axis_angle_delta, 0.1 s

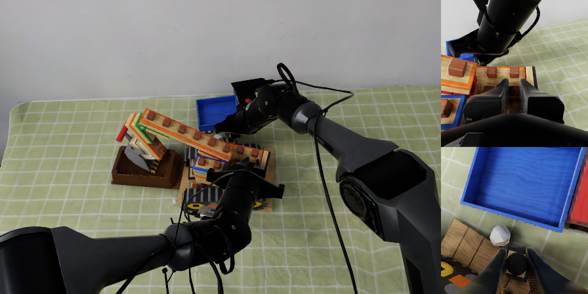R 480 8 54, 28 41 -87, 42 -87 -27, 18. L 338 -32 131, 83 -22 -51, -26 -96 -1, 13. Camera 13 -3 711, 54 5 -84, 1 -100 -5

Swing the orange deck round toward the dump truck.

right position: 0.5 -0.7 -0.4; rotation: 0.28 -0.45 -0.85 1.3; gripper: 0.3
left position: 0.0 0.0 0.0; gripper: 0.0
